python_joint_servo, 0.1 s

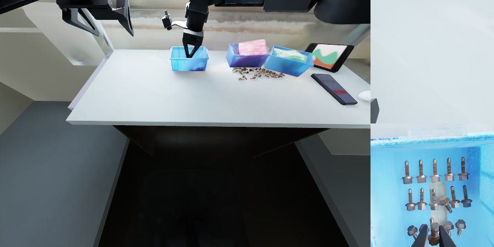R joints -101 7 113 -50 -104 44 68, 670 7 43, 1 16 -99, 100 -9 0, 9. L joints 99 -46 -84 111 80 64 -84, 596 228 150, 47 1 -88, 0 -100 -1, 99. Torso joints 200. Base. Camera 218 24 273, 50 0 -87, 0 -100 0
right.servo_j([-1.761, 0.114, 1.967, -0.878, -1.810, 0.775, 1.191])
right.gripper.move(0.009)
left.servo_j([1.730, -0.809, -1.467, 1.942, 1.391, 1.123, -1.475])
left.gripper.move(0.099)
torso.move(0.200)
base.move(0.000, 0.000, 0.000)

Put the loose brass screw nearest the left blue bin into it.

right.servo_j([-1.750, 0.114, 1.965, -0.878, -1.795, 0.774, 1.184])
right.gripper.move(0.000)
